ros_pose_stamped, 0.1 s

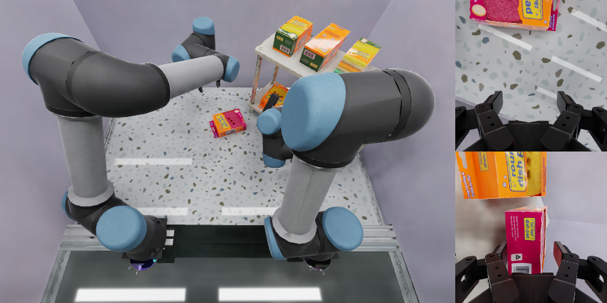R 478 -273 146, 63 -55 -55, 41 -37 84, 57. L 633 95 115, 0 0 -100, -41 91 0, 72. Camera -104 15 852, 48 0 -88, 0 -100 0
right_pose: {position: {x: 0.4785, y: -0.2733, z: 0.1460}, orientation: {x: 0.803, y: 0.359, z: 0.197, w: 0.434}}
right_gripper: {position: 0.0574}
left_pose: {position: {x: 0.6330, y: 0.0948, z: 0.1146}, orientation: {x: -0.208, y: 0.978, z: -0.001, w: 0.002}}
left_gripper: {position: 0.0717}

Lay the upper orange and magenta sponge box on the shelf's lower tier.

right_pose: {position: {x: 0.4724, y: -0.2685, z: 0.1280}, orientation: {x: 0.802, y: 0.360, z: 0.196, w: 0.434}}
right_gripper: {position: 0.0633}
left_gripper: {position: 0.0715}
